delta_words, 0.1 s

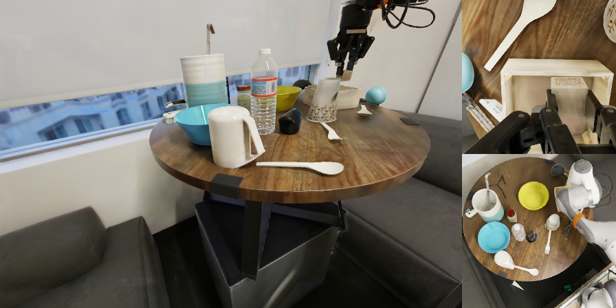R 354 70 631, 1 100 -1, -99 1 -16, 30. Camera 191, -3 48 88, 100 7 0

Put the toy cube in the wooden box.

R left 12 down 38 away 26 tipleft 1 close 30
